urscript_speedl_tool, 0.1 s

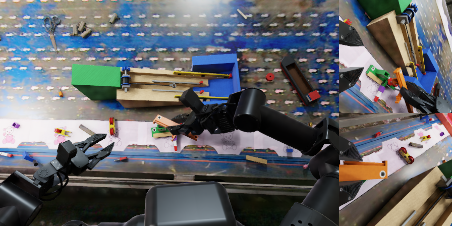R -55 963 191, -67 74 6, 46 36 81, 34. L -289 900 122, 55 64 54, 70 1 -72, 39. Camera 1102, -7 97 24, 100 7 0

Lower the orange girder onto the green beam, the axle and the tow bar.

speedl(in_tool([0.007, 0.001, 0.030, 0.18, -0.02, -0.73]), a=5) # right
rq_move(204) # right
speedl(in_tool([0.000, 0.000, 0.000, 0.00, 0.00, 0.00]), a=5) # left
rq_move(157) # left
